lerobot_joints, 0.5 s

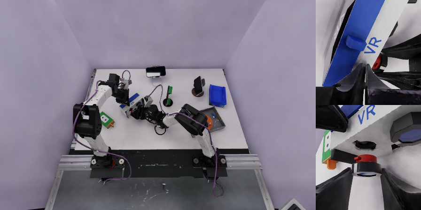R joints 53 126 62 47 -6 46, 307 163 49, 51 82 -28, 47 -53 -70, 40. L joints -7 101 77 -45 22 4, 355 202 100, 27 -40 -87, -30 -90 32, 0. Camera -173 11 951, 52 -1 -85, -1 -100 0
{"right_j1.pos": 52.7, "right_j2.pos": 125.6, "right_j3.pos": 61.5, "right_j4.pos": 47.4, "right_j5.pos": -5.9, "right_j6.pos": 45.5, "right_grip.pos": 46, "left_j1.pos": -6.5, "left_j2.pos": 101.5, "left_j3.pos": 76.6, "left_j4.pos": -45.5, "left_j5.pos": 22.0, "left_j6.pos": 4.2, "left_grip.pos": 0}

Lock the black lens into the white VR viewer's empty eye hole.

{"right_j1.pos": 51.4, "right_j2.pos": 127.9, "right_j3.pos": 63.2, "right_j4.pos": 51.0, "right_j5.pos": -8.2, "right_j6.pos": 44.8, "right_grip.pos": 0, "left_j1.pos": -6.5, "left_j2.pos": 102.8, "left_j3.pos": 76.6, "left_j4.pos": -44.4, "left_j5.pos": 21.9, "left_j6.pos": 4.3, "left_grip.pos": 0}
